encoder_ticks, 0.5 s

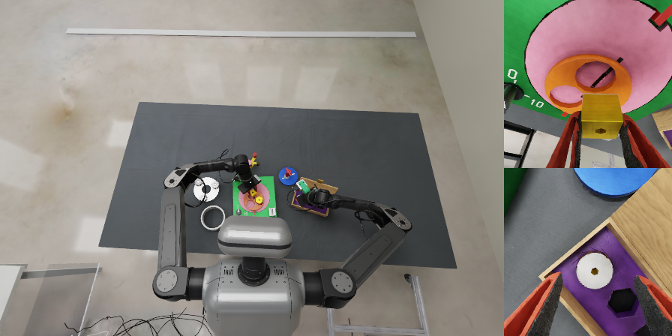R joints 18 124 -48 -40 -72 49, 378 -239 76, 30 17 -94, 54 -84 2, 59. L joints -29 168 -87 -4 77 -116, 383 15 114, -26 -22 -94, 62 -78 1, 29. Camera 78 5 1225, 37 1 -93, 3 -100 0
2249,3459,1502,1595,1231,2606,59,1721,3954,1063,1999,2929,723,29

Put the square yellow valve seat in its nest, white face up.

2249,3459,1502,1595,1231,2606,60,1719,3948,1072,2005,2926,724,22
